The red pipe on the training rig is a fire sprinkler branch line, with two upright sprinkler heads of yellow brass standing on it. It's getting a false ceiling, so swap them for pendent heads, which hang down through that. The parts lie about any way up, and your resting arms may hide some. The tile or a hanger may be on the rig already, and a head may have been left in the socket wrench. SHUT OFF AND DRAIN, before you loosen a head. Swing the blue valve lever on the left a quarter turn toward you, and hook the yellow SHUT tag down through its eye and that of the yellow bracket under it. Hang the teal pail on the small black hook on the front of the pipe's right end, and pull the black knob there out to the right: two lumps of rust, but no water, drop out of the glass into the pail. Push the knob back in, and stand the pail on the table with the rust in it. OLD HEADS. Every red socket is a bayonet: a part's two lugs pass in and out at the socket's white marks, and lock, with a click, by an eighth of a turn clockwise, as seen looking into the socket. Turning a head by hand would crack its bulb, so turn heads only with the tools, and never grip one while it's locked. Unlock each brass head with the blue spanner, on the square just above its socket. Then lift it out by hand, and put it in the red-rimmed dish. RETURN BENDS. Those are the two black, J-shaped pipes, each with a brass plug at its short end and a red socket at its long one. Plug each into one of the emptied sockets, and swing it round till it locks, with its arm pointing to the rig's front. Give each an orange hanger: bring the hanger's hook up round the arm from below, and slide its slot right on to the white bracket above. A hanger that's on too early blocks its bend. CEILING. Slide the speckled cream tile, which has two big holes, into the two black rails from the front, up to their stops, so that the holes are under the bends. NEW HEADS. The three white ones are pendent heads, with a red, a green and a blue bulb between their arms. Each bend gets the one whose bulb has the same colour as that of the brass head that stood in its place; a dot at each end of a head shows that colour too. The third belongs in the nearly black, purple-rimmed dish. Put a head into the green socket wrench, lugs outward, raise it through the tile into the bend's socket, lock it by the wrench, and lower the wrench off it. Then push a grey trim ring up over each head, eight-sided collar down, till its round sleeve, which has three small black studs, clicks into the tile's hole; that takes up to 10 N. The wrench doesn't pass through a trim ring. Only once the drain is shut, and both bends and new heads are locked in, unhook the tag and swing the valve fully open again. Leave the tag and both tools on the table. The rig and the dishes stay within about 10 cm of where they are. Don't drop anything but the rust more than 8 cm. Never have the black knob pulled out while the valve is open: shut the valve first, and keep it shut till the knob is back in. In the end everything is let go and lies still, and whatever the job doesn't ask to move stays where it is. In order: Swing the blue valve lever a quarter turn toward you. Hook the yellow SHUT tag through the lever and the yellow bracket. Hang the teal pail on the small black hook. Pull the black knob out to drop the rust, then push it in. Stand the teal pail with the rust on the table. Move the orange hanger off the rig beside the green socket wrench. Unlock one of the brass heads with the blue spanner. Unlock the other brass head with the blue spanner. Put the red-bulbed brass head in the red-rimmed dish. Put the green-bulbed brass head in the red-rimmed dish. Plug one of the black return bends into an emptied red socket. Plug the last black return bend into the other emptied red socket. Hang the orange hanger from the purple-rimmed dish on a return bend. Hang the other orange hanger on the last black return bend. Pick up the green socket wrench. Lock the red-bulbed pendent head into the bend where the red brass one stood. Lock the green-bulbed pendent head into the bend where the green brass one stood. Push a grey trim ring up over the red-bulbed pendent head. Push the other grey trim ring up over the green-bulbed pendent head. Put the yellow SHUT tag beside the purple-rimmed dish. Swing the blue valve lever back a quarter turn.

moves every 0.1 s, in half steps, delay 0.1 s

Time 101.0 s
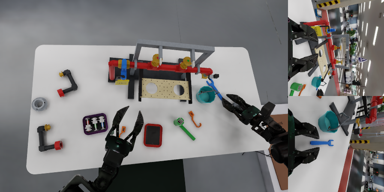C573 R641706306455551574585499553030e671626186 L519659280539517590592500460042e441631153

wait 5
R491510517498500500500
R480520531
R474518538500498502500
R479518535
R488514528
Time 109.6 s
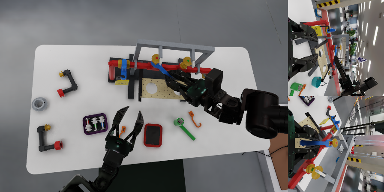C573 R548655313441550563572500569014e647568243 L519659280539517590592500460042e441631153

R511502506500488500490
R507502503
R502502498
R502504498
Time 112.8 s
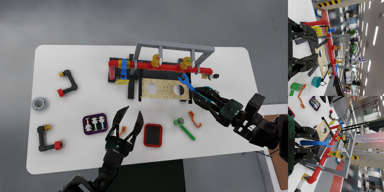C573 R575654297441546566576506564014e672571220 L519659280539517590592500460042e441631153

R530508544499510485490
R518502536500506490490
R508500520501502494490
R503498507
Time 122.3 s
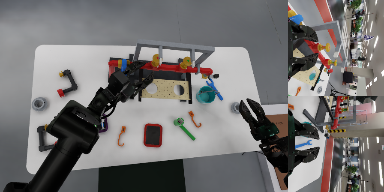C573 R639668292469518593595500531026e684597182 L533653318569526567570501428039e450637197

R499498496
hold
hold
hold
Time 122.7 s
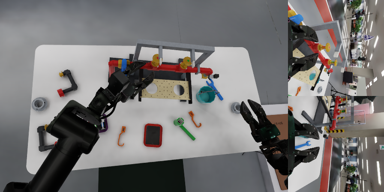C573 R639667291469517594595500531026e684596182 L533653318569526567570501428039e451638198

hold
L514504513
L524508525
L523506521
L517504518
L515502517
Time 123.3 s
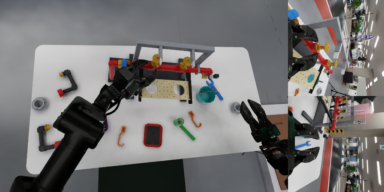C573 R639667291469517594595500531026e684596183 L536655322569527567570500428039e454639201

L515500515
L512500512
L508502510
L508502510
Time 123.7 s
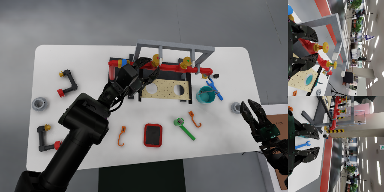C573 R639666291469517594595500531026e684596183 L539656325569527567570500428039e457639203

L508500510
L507496505
L505496505
L505498507
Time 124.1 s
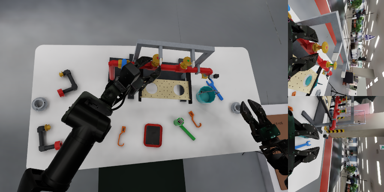C573 R639666291469517594595500531026e684596183 L540657326569527567570500428039e458640205

L503498505500500498462
L502498502500500498462
L500498500500500498472
L500498500500500500472
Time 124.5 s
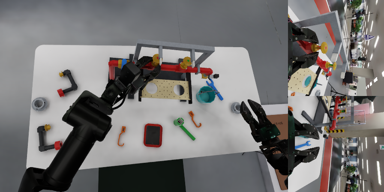C573 R639666291469517594595500531026e684596183 L541657327569526567570500428029e459640205

L500498500500500500472
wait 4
L500494500
L500488500
L500484500
L500478500
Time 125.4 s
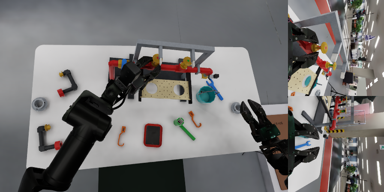C573 R639666291469517594595500531026e684596183 L541656327569527567570500428029e459639205

L500478500
L500480500
L500480500
L500480500
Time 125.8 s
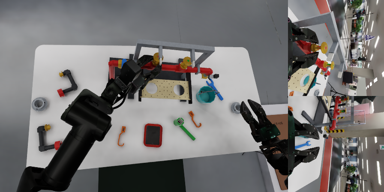C573 R639666291469517594595500531026e684596183 L541653326569527567570500428029e458639206

L498486502
L497492504
L495496503
L496496501
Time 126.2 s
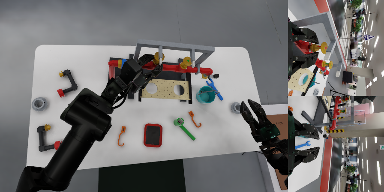C573 R639666291469517594595500531026e684596183 L541652326569526567569500428029e457638205

L498496502
L498496502
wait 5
L486500477502504502490
L475500452501506504490
L473512430500510508490
L482522413500516512490
L489534400501520516490
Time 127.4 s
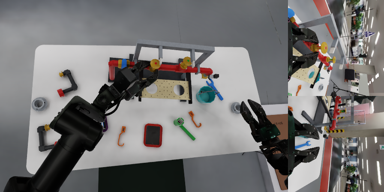C573 R639666291469517594595500531026e684596183 L537652316572529563565504424029e450636199

L495538391502522519490
L498544385500524520490
L498544384500526520490
L499546390500526522490
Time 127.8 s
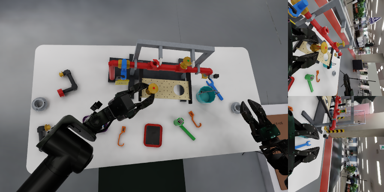C573 R639666291469517594595500531026e684596183 L535658294577538552551513415029e439629189

L500550394498524522490
L507556412493524525490
L512564425490526531490
L522566449487526534490
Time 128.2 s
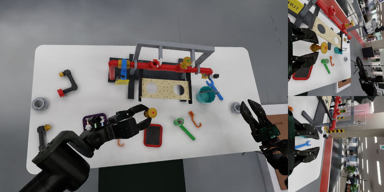C573 R639666291469517594595500531026e684596183 L535669275576554536532518407029e434623185

L527572466485524538490
L537570477482524539490
L537572479482524541490
L536574482482524539490
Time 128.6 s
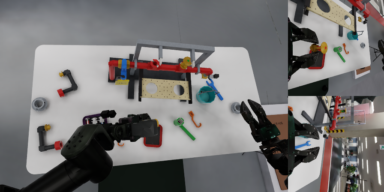C573 R639666291469517594595500531026e684596183 L539685267561577516510512401028e441627198

L532576482482524539485
L525574486486520532500
L519570487489516526509
L500500500500500500500
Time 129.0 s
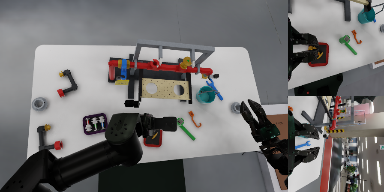C573 R639666291469517594595500531026e684596183 L545700264541591498493501400009e454629215

L500500500500500500500
L493512503499502506500
L505516493
L498506500
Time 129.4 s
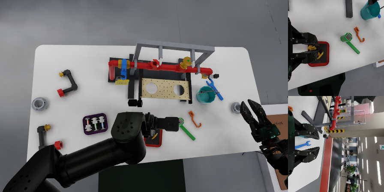C573 R639666291469517594595500531026e684596183 L545701263540592497492500400011e456628217

hold
hold
R456494518507492503500 L496476501500498498515
R412486534515484509500 L492448500499496494515
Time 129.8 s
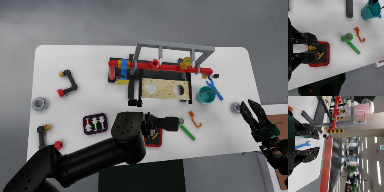C573 R637667291467517593594500533026e683599182 L545701263540592497492500400013e455628216

R394470551520482514500 L478430508501492482513
R387468558522478512500 L465428512503488474506
R381470559524478515505 L442436513503482462500
R379472558524478515505 L434436516505480452500
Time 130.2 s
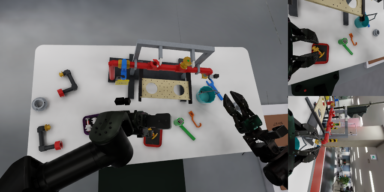C573 R614663300452502588588502548027e674620178 L541687265554584500498502400027e446625208

R377474558522476514506 L413446520505472452500
R377476558522476514500 L411454519505468452500
R390478552520480512500e404574563 L407466517506460458500
R404480545517482509500 L408474515505456462500
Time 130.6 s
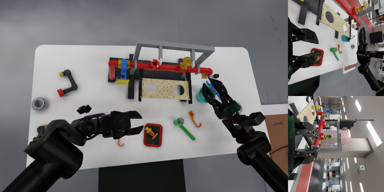C573 R588658310438483577578502563032e658640187 L526674269579558518519505402028e431617186

R434486534511488508500 L411482509507454465500
R455490524507492505500 L408490511508450469500
R475498512 L411500505507450473500
R491500504 L413506506508448477500
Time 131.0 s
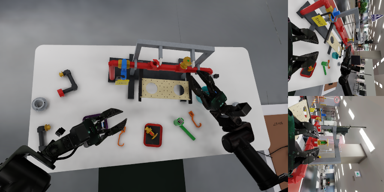C573 R576656316433475570572501569033e646647196 L508666274579533551553504415028e424605173

L414514504510446481500
R496502499 L416518504511444486500
R496500499 L427520500508450489500
R496500499 L441516501508458491500
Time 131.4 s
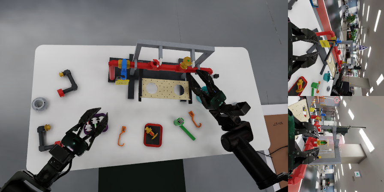C573 R576656316433475570572501569033e645647197 L490666278555517582583502444028e424602168

L457512502505470495500
L471508501503480494500
L485504501503490496500
L496504499
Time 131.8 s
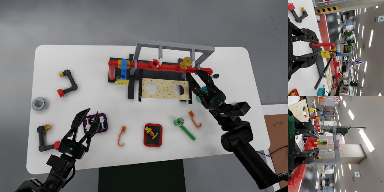C573 R576656316433475570572500570033e645647197 L482667279538511592592500462028e426607164

hold
hold
hold
R488496512
R475490522
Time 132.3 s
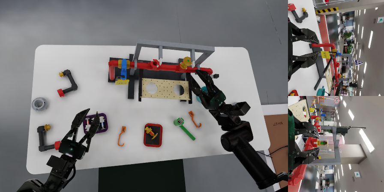C573 R575656316433475569572500570033e645647197 L481668279537511592593500462028e426608164

R479488523
R484492519
R486496518
R487494516
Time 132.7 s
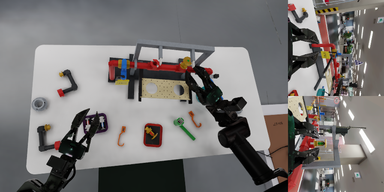C573 R571654320432475569572500570033e642647200 L481668279537511592593500462028e426608164

R491494513
R494496509
R494498509
R492498511
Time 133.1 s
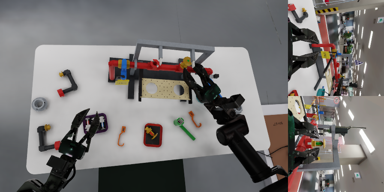C573 R569653322432475569572500570033e640647202 L481668279537511592593500462028e426608164

R494498509
R497498507
R499500506
R499500504500502500467
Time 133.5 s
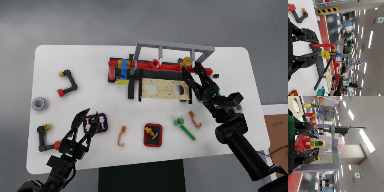C573 R567652324432475569572500570033e639648204 L481668279537511592593500462028e426608164

R502500502500502500467
R500500500500500500477
R500502500500500500482
R502502500500500500482
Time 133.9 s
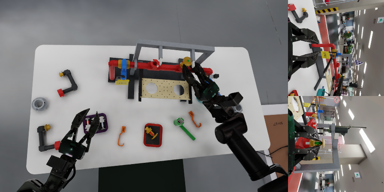C573 R567652324433474570572500569018e639648204 L481668279537511592593500462028e426608164

R500502500500500500482
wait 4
R500494500
R502488500
R500488500
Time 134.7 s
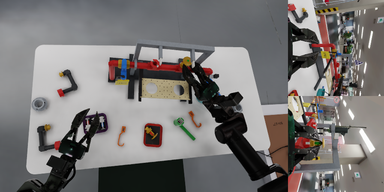C573 R567652324433475570572500569018e639647204 L481668279537511592593500462028e426608164

R500484500
R500482500
R500480500
R500478498
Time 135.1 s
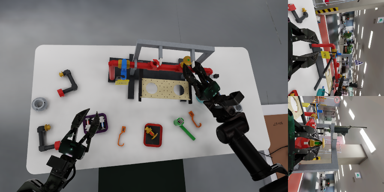C573 R567651324433475570572500569018e641647204 L481668279537511592593500462028e426608164

R500478498
R500478500
R504488503
R504492501
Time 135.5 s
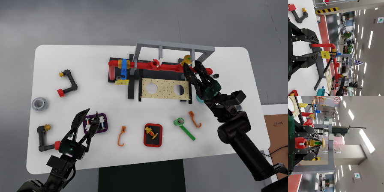C573 R566648324432475569571500570018e642646203 L481668279537511592593500462028e426608164

R504494501
R504494501
R504494501
R504494503
R504496503
